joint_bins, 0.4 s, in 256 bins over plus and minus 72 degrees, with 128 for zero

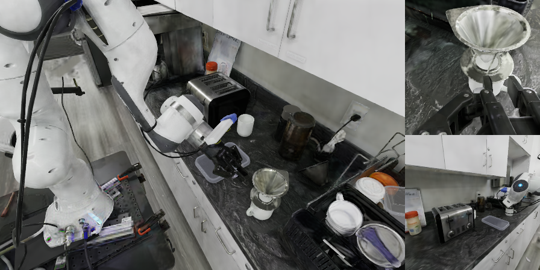R joints -5 7 -7 -147 -110 136 -32, 477 -228 148, 38 -76 -53, -89 -45 1, 26. Camera 142 -536 719, 38 64 -66, 85 -52 -1

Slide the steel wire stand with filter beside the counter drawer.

124 138 126 136 121 131 132 74
